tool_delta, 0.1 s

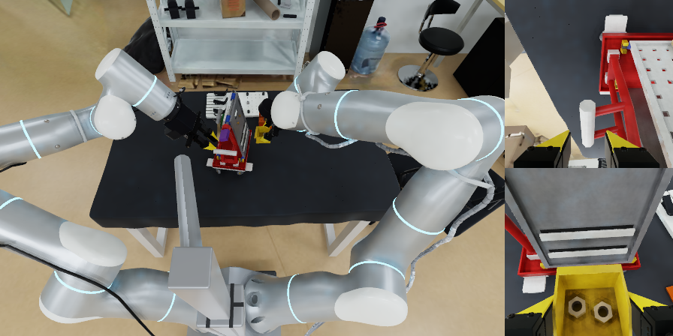R 60 809 683, -47 88 6, 14 1 99, 56. L -118 725 568, 63 77 -8, 13 -1 99, 28. Camera 965, 1 84 55, 100 -2 0

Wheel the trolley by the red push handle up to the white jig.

R513503501499500499459 L500500500500500500501
